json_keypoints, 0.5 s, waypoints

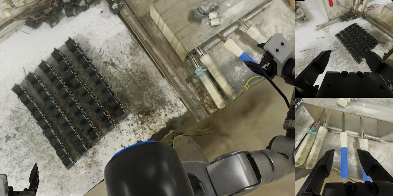R 233 -358 86, 66 38 -65, 49 -87 -1, 55. L 162 281 179, 75 -29 -59, -35 -94 2, 82. Camera 88 -4 967, 15 -6 -99, -35 -94 0
{"right": {"points": [153.2, -403.3, 164.0, 214.7, -325.5, 86.8, 251.1, -391.0, 86.1]}, "left": {"points": [71.7, 315.3, 250.5, 144.2, 233.0, 180.0, 179.5, 328.5, 178.4]}}

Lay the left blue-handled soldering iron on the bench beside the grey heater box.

{"right": {"points": [170.9, -391.4, 123.4, 231.3, -313.3, 46.0, 267.7, -377.4, 44.8]}}
